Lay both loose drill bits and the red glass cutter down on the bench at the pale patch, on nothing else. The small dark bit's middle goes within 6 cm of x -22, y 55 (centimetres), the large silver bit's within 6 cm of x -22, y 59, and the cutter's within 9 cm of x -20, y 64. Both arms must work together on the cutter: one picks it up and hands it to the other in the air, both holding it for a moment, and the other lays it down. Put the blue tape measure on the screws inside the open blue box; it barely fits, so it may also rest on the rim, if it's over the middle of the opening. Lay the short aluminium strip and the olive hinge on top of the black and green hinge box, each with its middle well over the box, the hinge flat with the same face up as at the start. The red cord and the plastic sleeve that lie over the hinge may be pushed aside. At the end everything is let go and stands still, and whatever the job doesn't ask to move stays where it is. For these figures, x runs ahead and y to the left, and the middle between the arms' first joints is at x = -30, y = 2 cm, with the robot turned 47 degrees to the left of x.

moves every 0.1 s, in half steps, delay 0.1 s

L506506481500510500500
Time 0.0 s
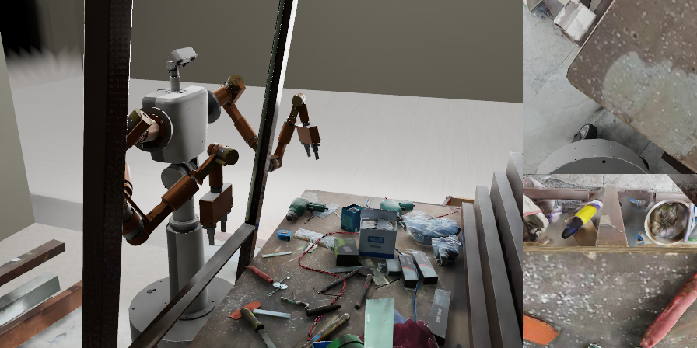C520 R463675589500600500533500595084e412640535 L562674791523597491530484406084e513681790

L511510460501522502500
L519520425503540503486
L528528396505554502486
L532530384504562500485e504496500
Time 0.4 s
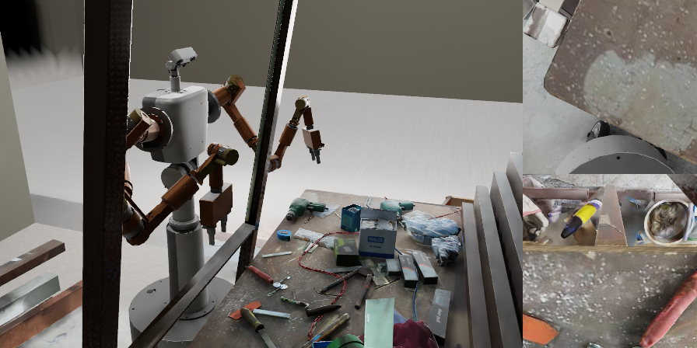C520 R463675589500600500533500595084e412640535 L565678781520597489510487401073e513681789

L534530379504566500488e516492509
L532532379506566500485
L534532379506564500488
L535530376506566500485
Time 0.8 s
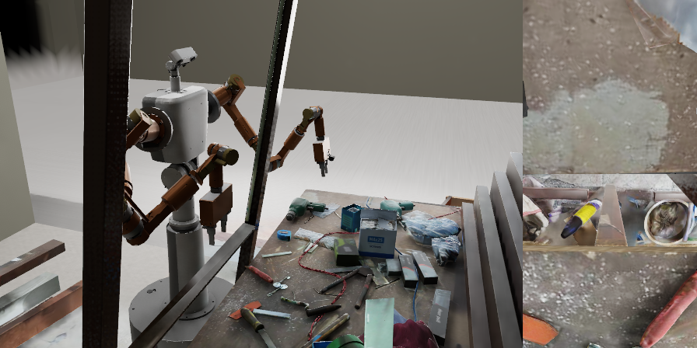C520 R463675589500600500533500595084e412640535 L573685755512598486462491408052e516678788

L532530379506564498487e548462497
L532528379505564496489e554454495
L537530382506564498492
L534526383505560496500
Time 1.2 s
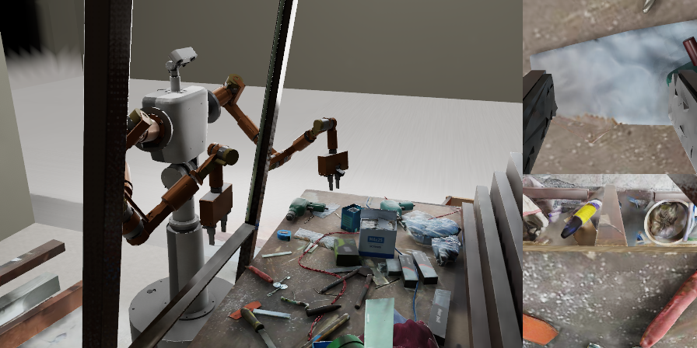C520 R463675589500600500533500595084e412640535 L580693730506599486423496436034e525670785

L532524384504560494500
L522514415501544497500
L513506444499528498500e525456480
L505502468499514498500e515476494
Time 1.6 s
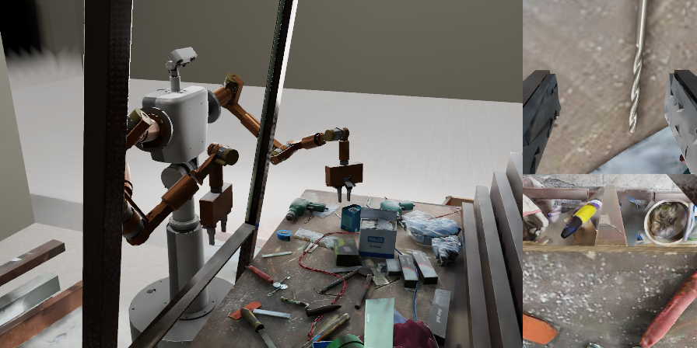C520 R463675589500600500533500595084e412640535 L587698711504599488405500469032e531659777

L497498486
L496498495
L495498493
L495498493
L499498496
hold
L493510505505500502500
L487524511510498505500
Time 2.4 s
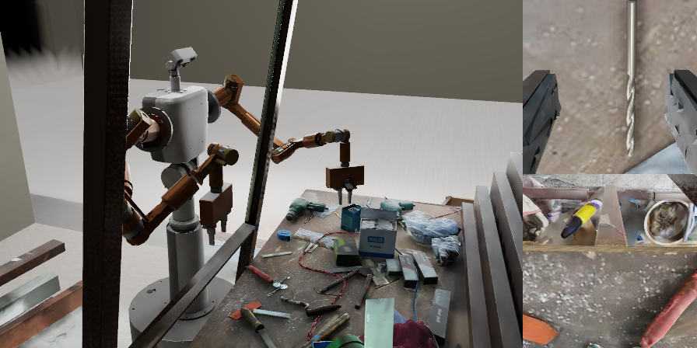C520 R463675589500600500533500595084e412640535 L587698708503599488404500472032e532656776

L482544520515498505492
L479558523517498505492
L483558517512498504500
L490550508507500502500e502506510
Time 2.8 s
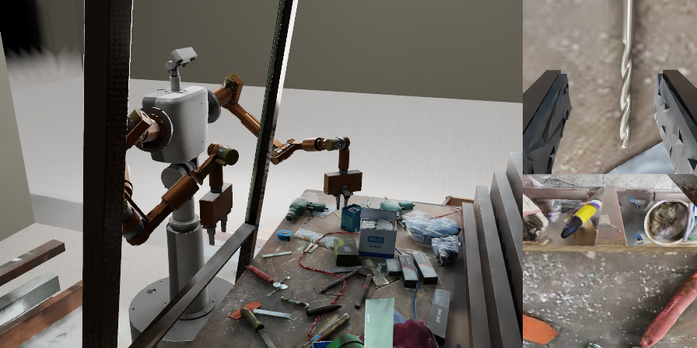C520 R463675589500600500533500595084e412640535 L584707712500600498404500471025e531657776

L495534504e507500512
L500518504
L500508500
hold
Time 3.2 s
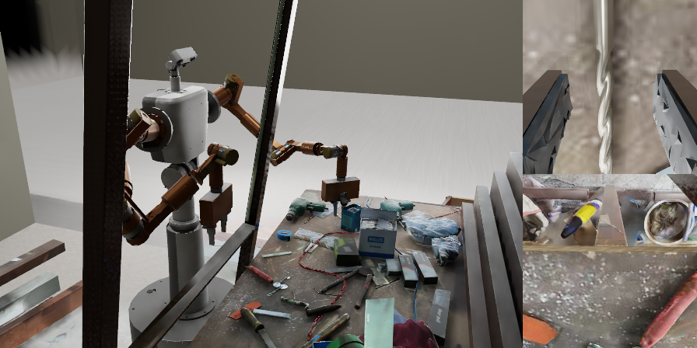C520 R463675589500600500533500595084e412640535 L582714712500600500404500472025e531658777

hold
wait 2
L502502499
L503504501
L503504501
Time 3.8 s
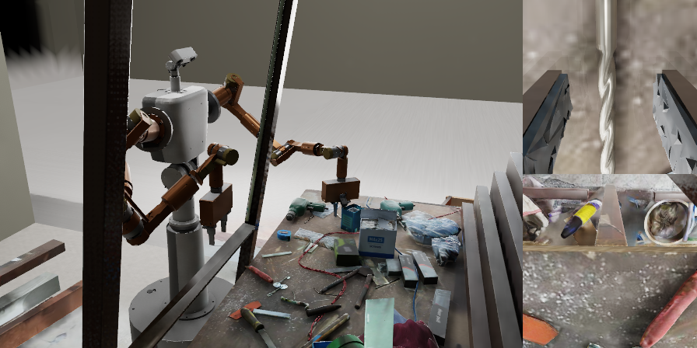C520 R463675589500600500533500595084e412640535 L582714712499600500404500471025e531658777

hold
L500504500
L500504500e510494511
L500504500e513492512
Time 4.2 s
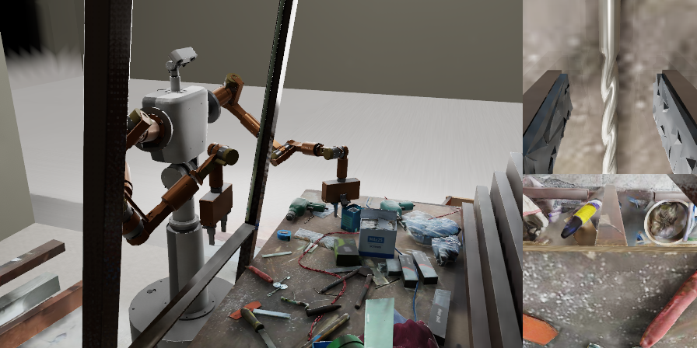C520 R463675589500600500533500595084e412640535 L582715712500600500404500471025e531658777

L503506503
L501506502
L500504500
L500504500
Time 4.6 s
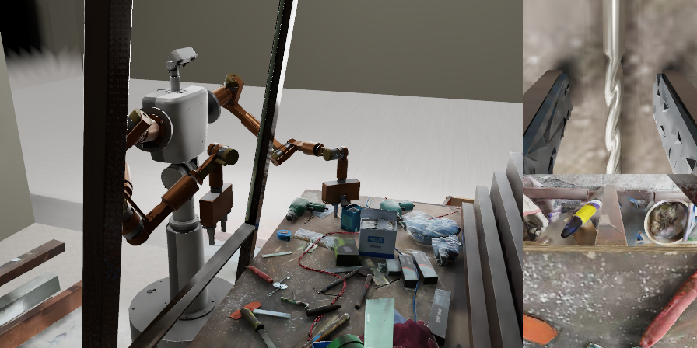C520 R463675589500600500533500595084e412640535 L583716713500600500404500471025e532657778

L500504500
L500506500e509494507
L500506500e512492508
L500506500
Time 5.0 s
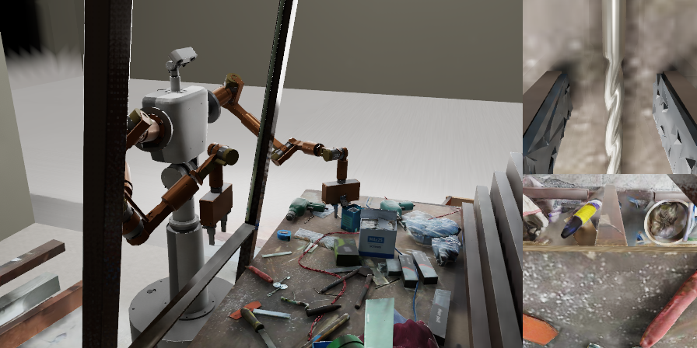C520 R463675589500600500533500595084e412640535 L583716712500600500404500471025e533657779

L500500500
L500500500
L500502500
L498498501
L499496503
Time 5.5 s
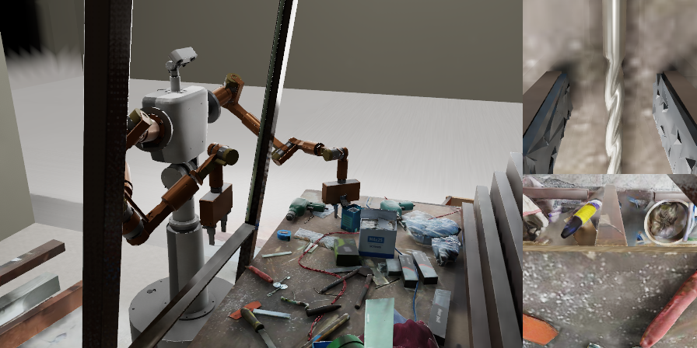C520 R463675589500600500533500595084e412640535 L583716712500600500404500471025e534657780

hold
L500500500500500500475
L500500500500500500475
L500500500500500500495
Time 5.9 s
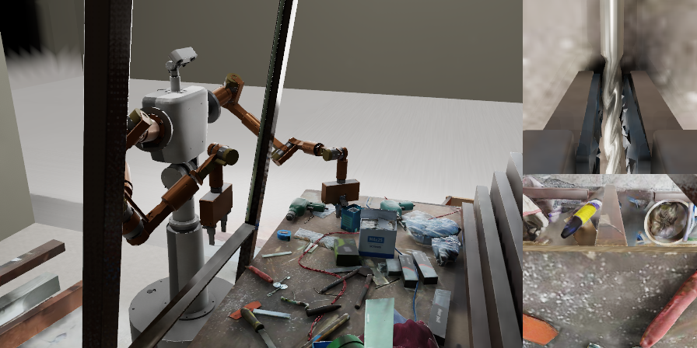C520 R463675589500600500533500595084e412640535 L582716712499600500404499471005e534657780

hold
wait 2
L500490500
L501480502
L494462517500488500497
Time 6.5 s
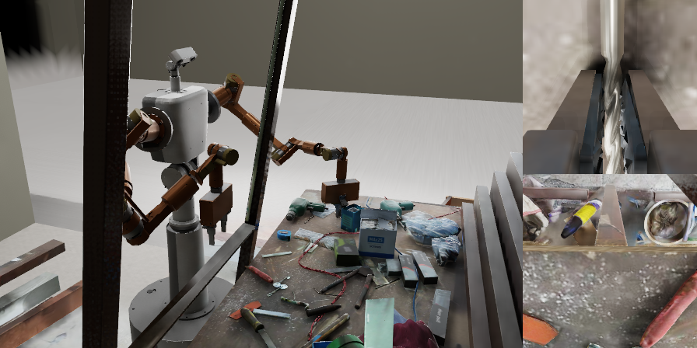C520 R463675589500600500533500595084e412640535 L582716713499600501404500471004e534657780

L488448532500478500496
L477454564500460500497
L465464590500444500497
L457488610500436500497
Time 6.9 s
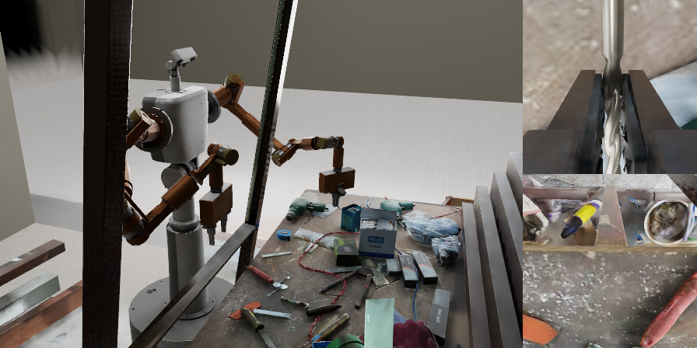C520 R463675589500600500533500595084e412640535 L578705722500600500414500449004e533662787

L455500615500434500497
L454514613501434502497
L453526615501434502497
L457534603500440500497
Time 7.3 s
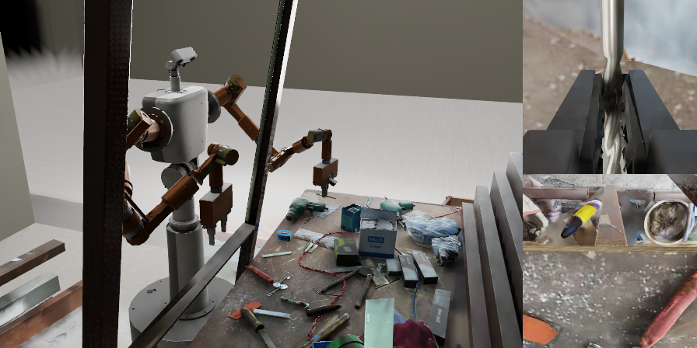C520 R463675589500600500533500595084e412640535 L569705746500600500449500414004e525676802

L462540589501448502497
L475538558501466502497
L486538533500482500497
L492526514500492500496
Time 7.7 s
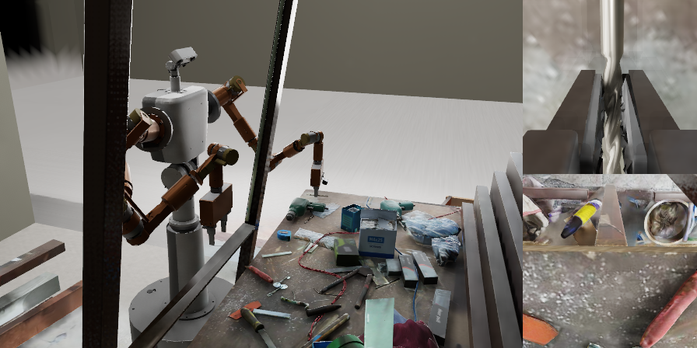C520 R463675589500600500533500595084e412640535 L563713763500600501480501402004e514685812

L497514503
L500506500500500500517e504498511
L500502500500500500517e506498511
L501500502500500500506
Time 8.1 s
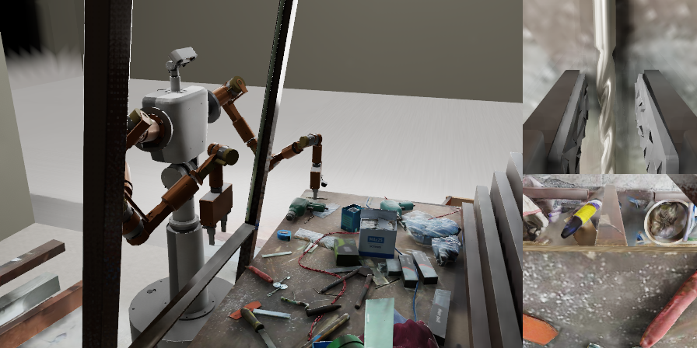C520 R463675589500600500533500595084e412640535 L562715763500600501482501402017e512686814

hold
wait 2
L500490500
L500480500
L498466488499510498500
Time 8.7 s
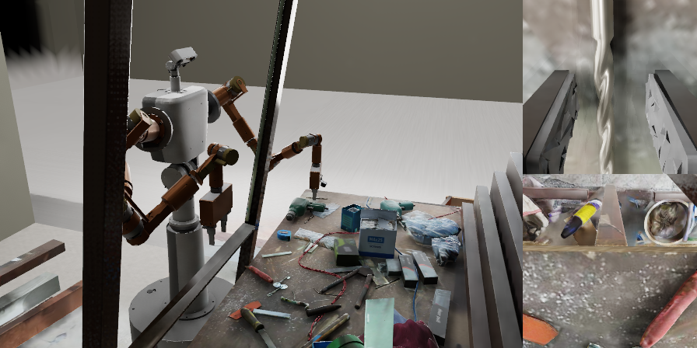C520 R463675589500600500533500595084e412640535 L562715763499600501482501402020e513686814

L495452474499522498500
L489444453499546496500
L485442435496564495500
L483446425496572495500
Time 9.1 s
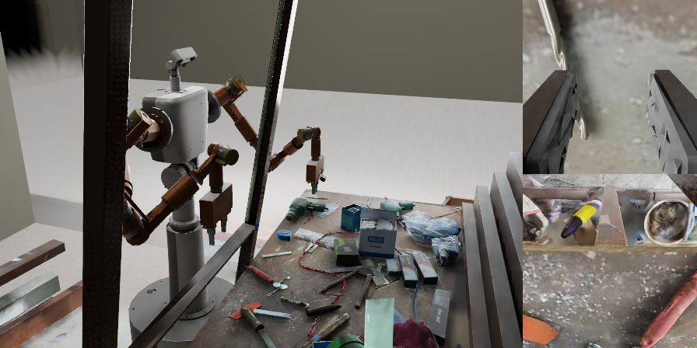C520 R463675589500600500533500595084e412640535 L560705756501600500458500409020e518682810

L481448420496578495500
L479460414496580495506
L480472411496578495506
L478486406495580498500
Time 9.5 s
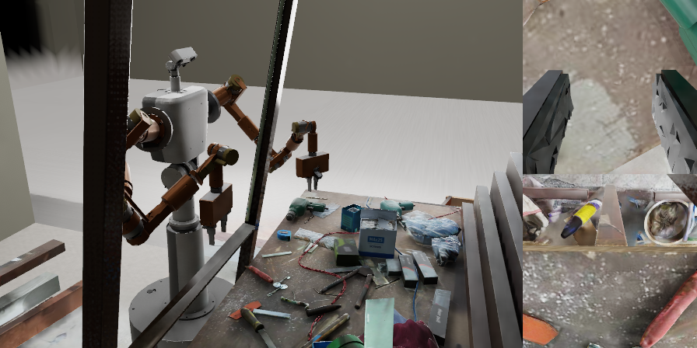C520 R463675589500600500533500595084e412640535 L556695739503600495414500448025e526675802

L475496403495580498500
L474508405496578500500
L475512405494578500500
L478514410494574500500
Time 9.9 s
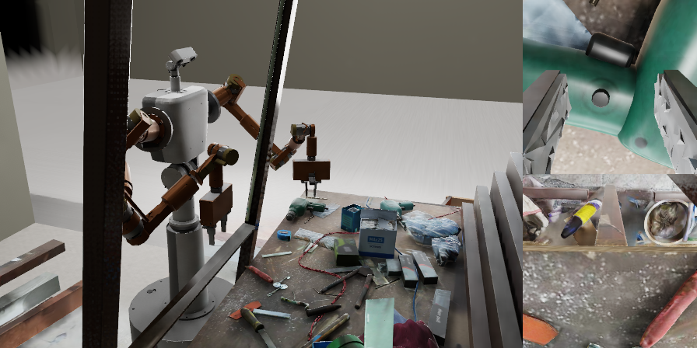C520 R463675589500600500533500595084e412640535 L551696719499600491400500507026e531667794

L478516418494568502500
L485512442496548501500
L489506459498532501500
L493502481500516500500
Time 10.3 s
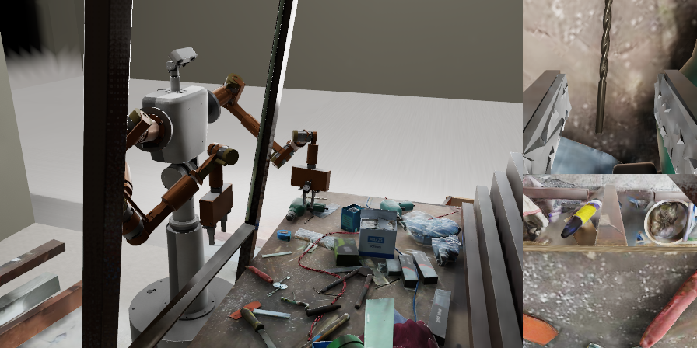C520 R463675589500600500533500595084e412640535 L548699704493599489412500548026e533662787

hold
hold
hold
L503514503503500497500
L506528504509502495500
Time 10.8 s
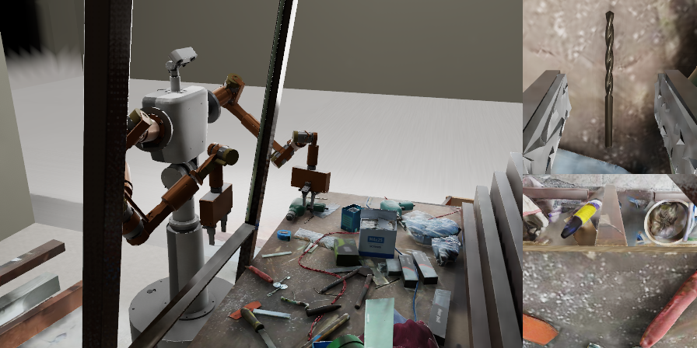C520 R463675589500600500533500595084e412640535 L547699703493599490415500552026e533661785

L507548506514502493500
L507562508516502490500
L504558505511502494500
L501552504506500498500e500504504
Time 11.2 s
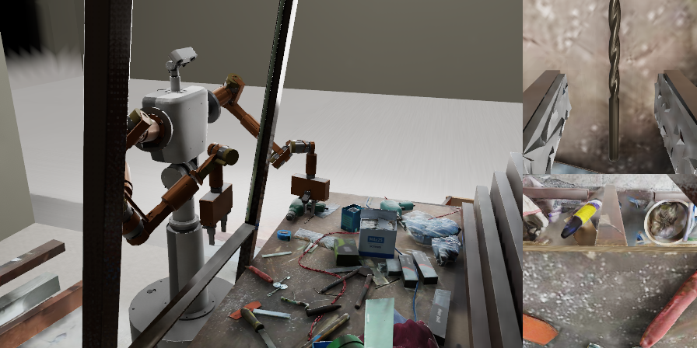C520 R463675589500600500533500595084e412640535 L549709704499600499415500553026e531661783

L501532502e505498509
L501518502
L500506500
hold
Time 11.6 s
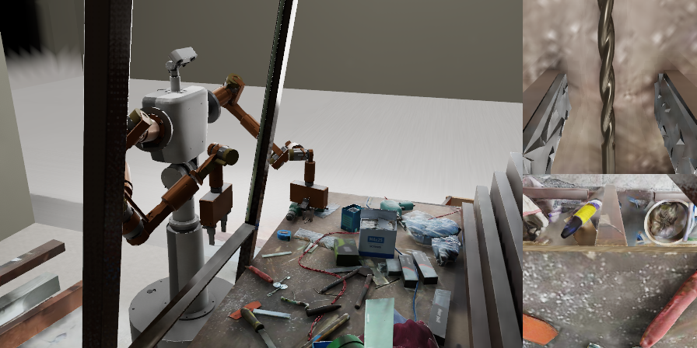C520 R463675589500600500533500595084e412640535 L547715703499600500416499554026e531662783

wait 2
L500502500
L502504499
L504504499
hold
L500502500
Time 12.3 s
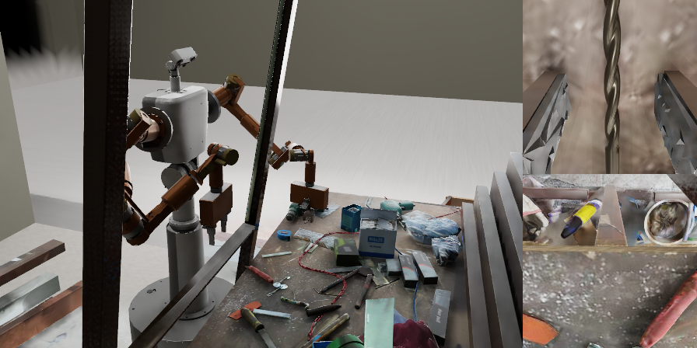C520 R463675589500600500533500595084e412640535 L548716703499600500415499553026e531662783

L500504500e510490505
L500500500
L500500500
hold
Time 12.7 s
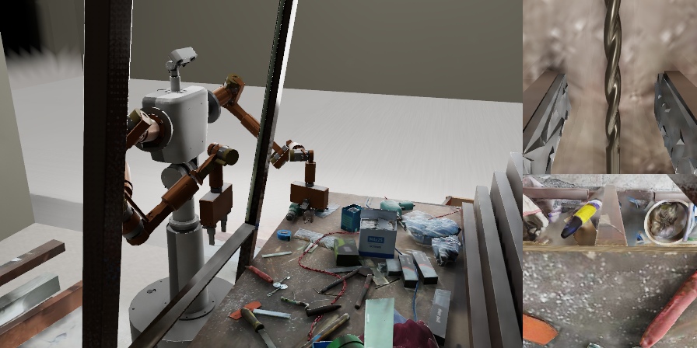C520 R463675589500600500533500595084e412640535 L548716703499600500416499554026e532661784

hold
L500500500500500500474
L500500500500500500474
L498502501500500500493
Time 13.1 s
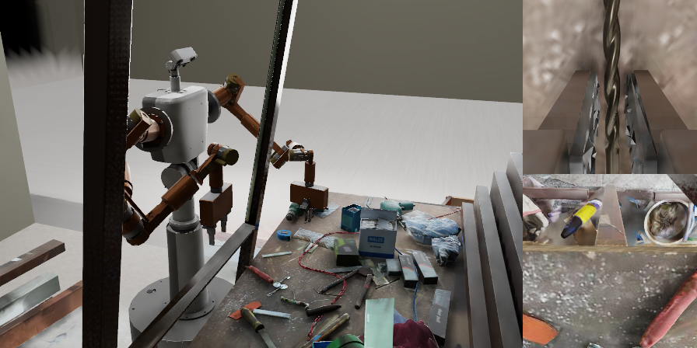C520 R463675589500600500533500595084e412640535 L548716703499600500416500554005e532661784

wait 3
L500490500
L500480500
L500462500
L502446499
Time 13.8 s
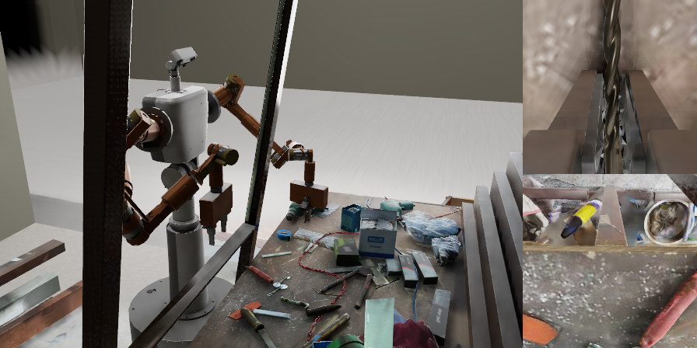C520 R463675589500600500533500595084e412640535 L547714704499600501416499554003e533660784

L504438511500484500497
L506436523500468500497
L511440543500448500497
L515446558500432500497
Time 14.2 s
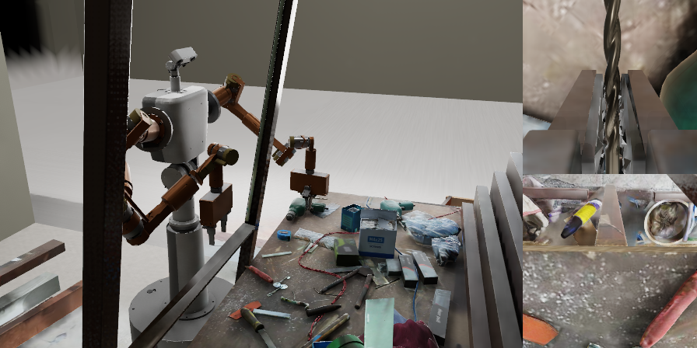C520 R463675589500600500533500595084e412640535 L548701707499600501407499537002e535658785

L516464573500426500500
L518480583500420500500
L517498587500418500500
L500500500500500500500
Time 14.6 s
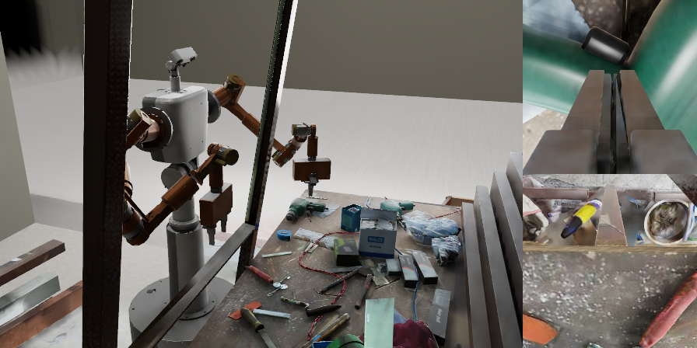C520 R463675589500600500533500595084e412640535 L552694723499600500402499480000e535662792

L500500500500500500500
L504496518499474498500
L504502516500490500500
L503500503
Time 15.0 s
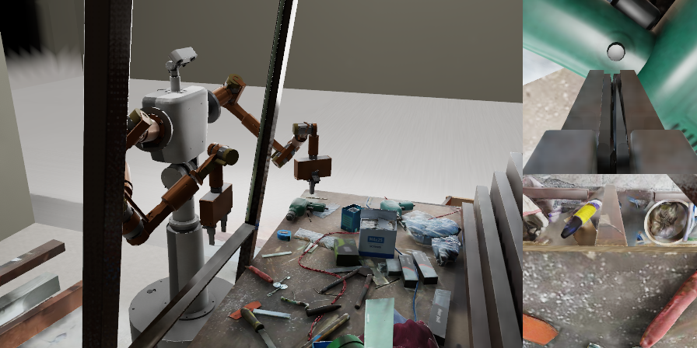C520 R463675589500600500533500595084e412640535 L554694726500600501404500471000e534664796

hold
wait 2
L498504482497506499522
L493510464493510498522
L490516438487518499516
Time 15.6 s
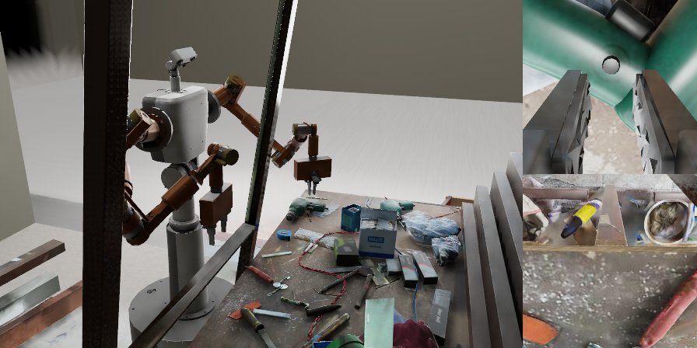C520 R463675589500600500533500595084e412640535 L553695724500600498404500474017e534664795

L486522416484526497507
L486518428486520497500
L492512450489514498500
L497506475496508500500
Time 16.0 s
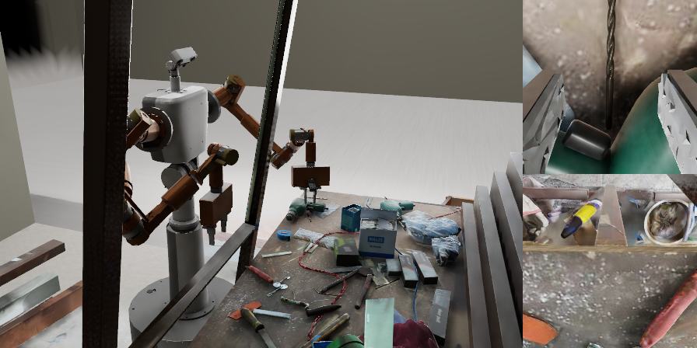C520 R463675589500600500533500595084e412640535 L550699708500599488401499489028e532664790

L499502496
hold
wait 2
L501512497506498500500
L503526497511498500500
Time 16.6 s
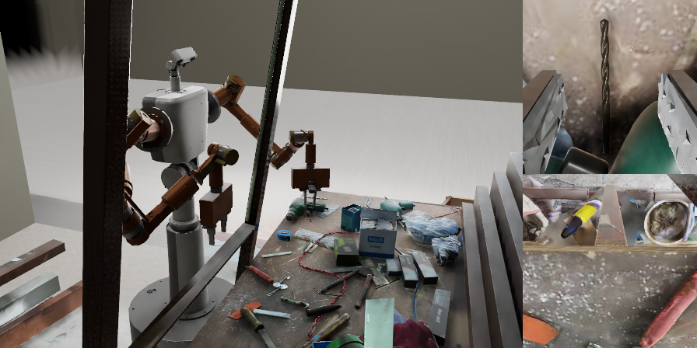C520 R463675589500600500533500595084e412640535 L550700707500599488400499491028e532664789

L506546500515498501495
L504560494518500502495
L502558495513500501500
L501548497
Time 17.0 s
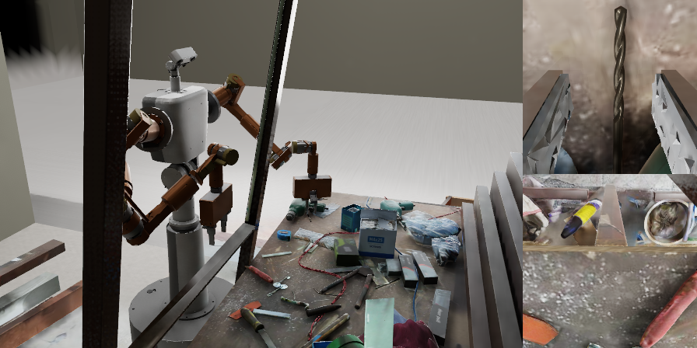C520 R463675589500600500533500595084e412640535 L551710707500600499401499490024e531663785

L500532500e505498507
L499520503e509494507
L501508502
hold
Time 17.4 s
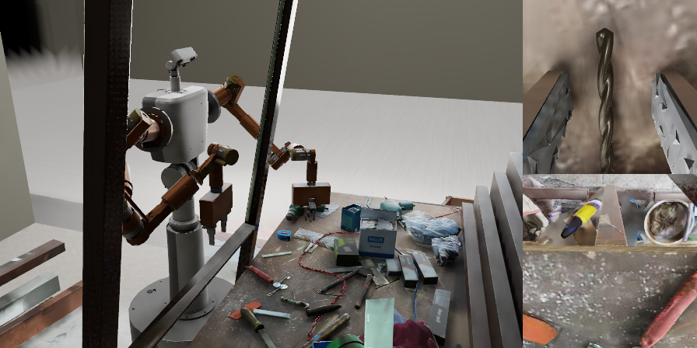C520 R463675589500600500533500595084e412640535 L550716706499600500400499491024e530663785

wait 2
L500502500
L500504500
hold
L500504500
L499506498
Le511488502
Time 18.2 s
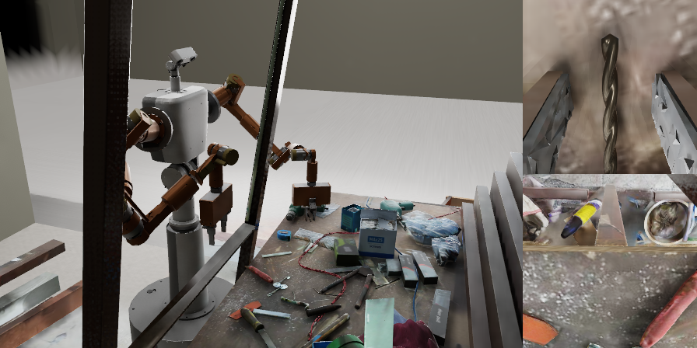C520 R463675589500600500533500595084e412640535 L550716705499600500400499490024e530663785

L500500500
L500500500
L498500501
hold
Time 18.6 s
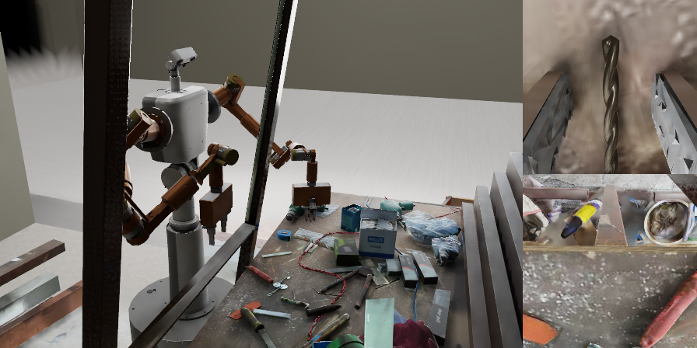C520 R463675589500600500533500595084e412640535 L550716705500600500400500491024e532662785

L500500500500500500476
L500500500500500500476
L498500501500500500495
hold
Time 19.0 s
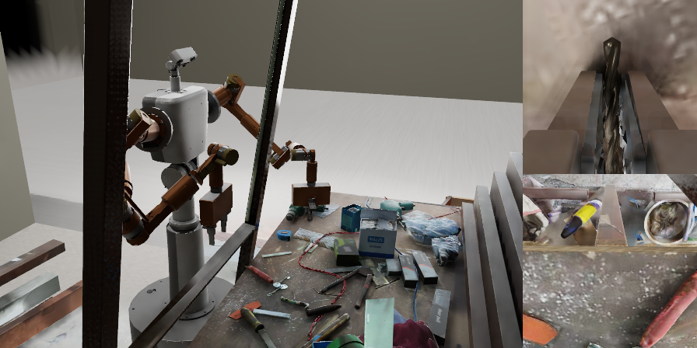C520 R463675589500600500533500595084e412640535 L550716705499600499400499490004e531662785

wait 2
L500498496
L502494489
L503486473
L506480457
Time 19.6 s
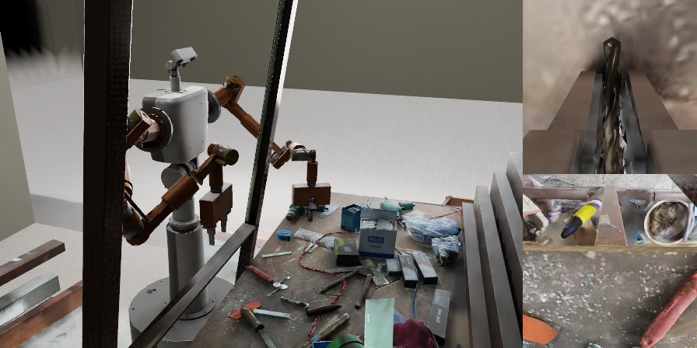C520 R463675589500600500533500595084e412640535 L551716704499600500401499490004e532661784

L506460459
L504440464500498500497e518450461
L509424497502484499497e527456486
L515416524502474499497
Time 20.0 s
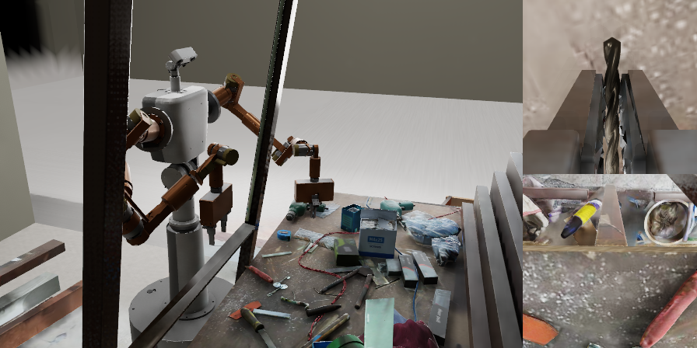C520 R463675589500600500533500595084e412640535 L552706697500600500401500487004e534654778

L521432563500458500497
L523448592500442500497
L526470610500436500497
L528490617500432500497
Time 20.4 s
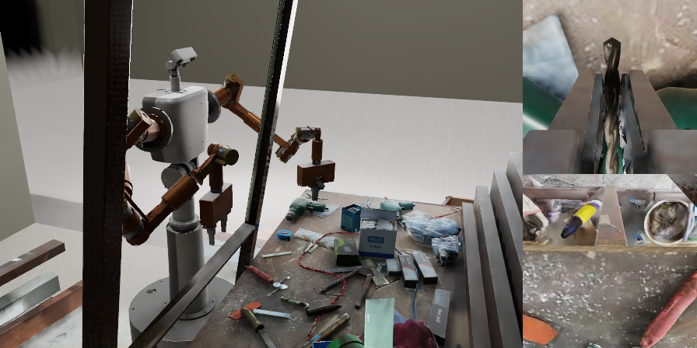C520 R463675589500600500533500595084e412640535 L556693711499600501412500453004e538654786

L528508622500430500497
L526518623500432500497
L518538617501434502497
L513552610502436499497e456564576
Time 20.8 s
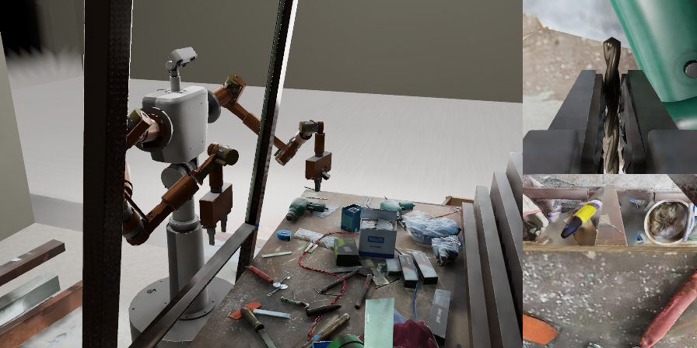C520 R463675589500600500533500595084e412640535 L561695736500600500447500415003e537664804

L509568588502450499497e449562564
L503580565500462500497
L501570538500478500497
L499560520500490500497
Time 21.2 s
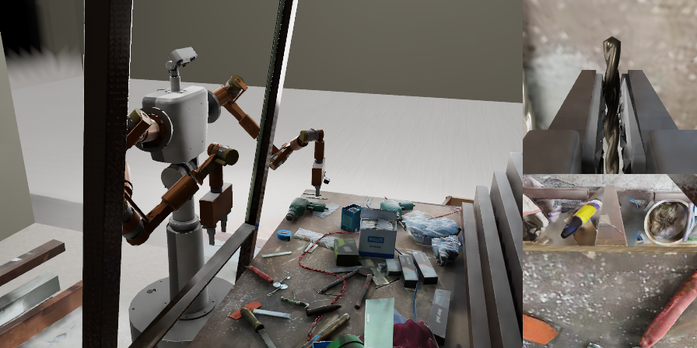C520 R463675589500600500533500595084e412640535 L563709753500600501479501402003e528675817

L499534509
L500518504
L500506500500500500517
L500502500500500500517
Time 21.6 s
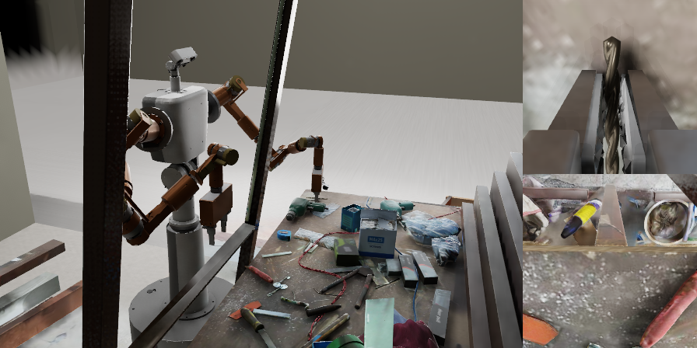C520 R463675589500600500533500595084e412640535 L563716754500600500482500402008e525678820

L500500500500500500506
hold
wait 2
L500488500
L499476498
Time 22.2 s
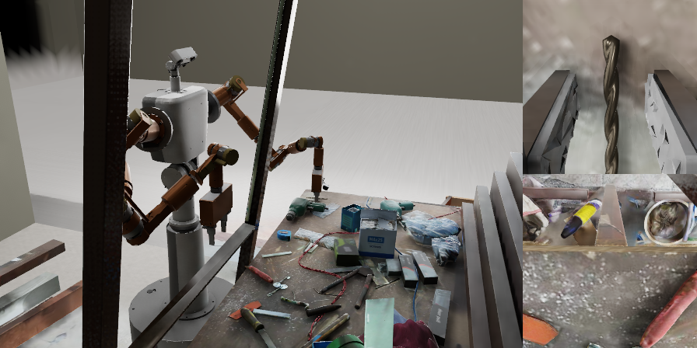C520 R463675589500600500533500595084e412640535 L563716755500600501482501402020e525678820

L491458482499510498500
L485442465499518496500
L473432438498534494512
L463428416495546493512
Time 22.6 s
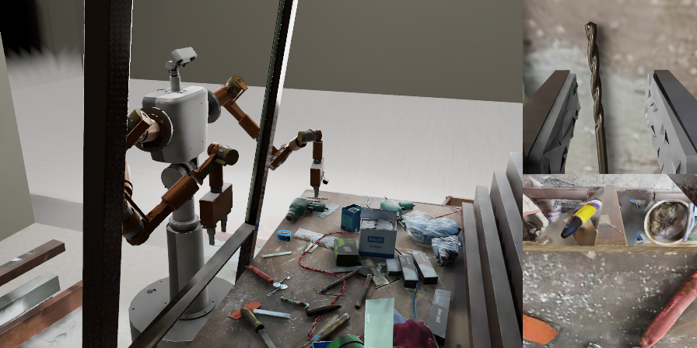C520 R463675589500600500533500595084e412640535 L561706751502600501473501404024e528675815

L456440403495550491513
L452452394495552491510
L448472387493552494511e494482421
L447488385492552495509e488486426
